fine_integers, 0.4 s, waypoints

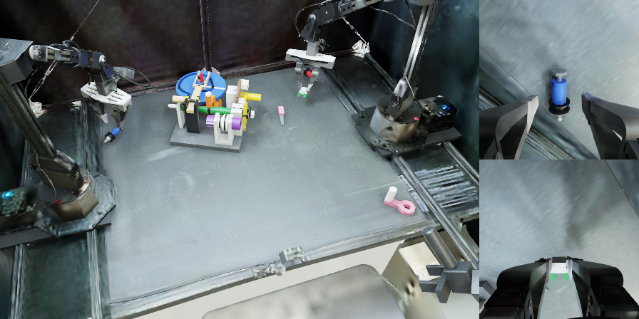R 230 -275 58, -21 14 -97, -62 -79 2, 17. L 246 342 53, 1 0 -100, -68 -73 0, 44. Camera -712 228 864, 64 -19 -74, -29 -96 0
22956,-27475,5822,-28806,10010,3788,1682,24609,34222,5328,29227,-11483,120,4422

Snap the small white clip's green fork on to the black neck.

23518,-27230,6737,-28573,10102,3563,0,24581,34251,5317,29151,-11600,90,4484
